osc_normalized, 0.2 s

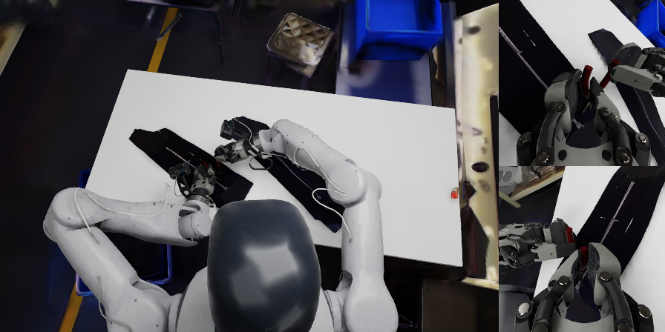R 476 115 121, -14 92 -37, 88 -5 -47, 9. L 441 148 106, 89 -11 -44, 15 -84 52, 9. Camera 74 6 1144, 34 0 -94, -2 -100 -1

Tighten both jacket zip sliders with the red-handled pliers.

[-0.014, -0.003, -0.013, 0.000, 0.000, 0.000, 1.00, -0.019, -0.002, -0.013, 0.000, 0.000, 0.000, 1.00]
